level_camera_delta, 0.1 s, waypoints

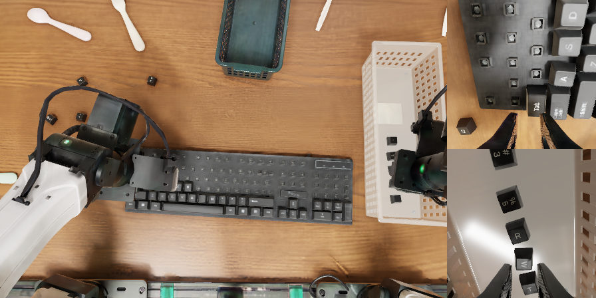R 322 673 88, 2 100 7, 98 -1 -20, 20. L -186 667 100, -1 99 11, -8 11 -99, 19. Camera 719, -2 98 21, 100 2 0

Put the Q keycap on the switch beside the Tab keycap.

R500500499500500500499 L495480505503479496499
